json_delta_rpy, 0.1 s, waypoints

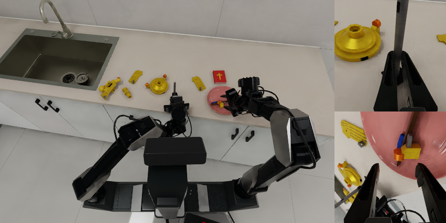R 354 -267 64, 58 27 -77, -70 -32 -64, 44. L 413 -38 46, 100 7 -1, 7 -100 -1, 10. Camera -115 -7 798, 50 1 -87, -2 -100 -2

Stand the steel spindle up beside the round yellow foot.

{"right": {"position": {"x": 0.6, "y": -0.5, "z": 0.8}, "grip": 0.40}, "left": {"position": {"x": 0.0, "y": 0.0, "z": -4.0}, "rotation": {"roll": -0.2, "pitch": -0.1, "yaw": 0.2}, "grip": 0.00}}
